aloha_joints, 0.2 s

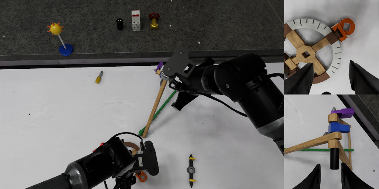R joints 25 92 -89 1 61 -28, 370 -143 250, 49 22 -84, 73 -63 25, 22. L joints -57 102 -66 -3 56 27, 174 20 73, 3 -5 -100, -99 -12 -3, 45. Camera 91 -23 710, 48 -2 -88, -5 -100 0
[-0.987, 1.774, -1.143, -0.057, 0.975, 0.479, 0.45, 0.444, 1.601, -1.560, 0.022, 1.064, -0.495, 0.22]

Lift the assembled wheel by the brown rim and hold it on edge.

[-0.996, 1.791, -1.135, -0.054, 0.999, 0.505, 0.45, 0.438, 1.588, -1.588, 0.020, 1.098, -0.497, 0.22]
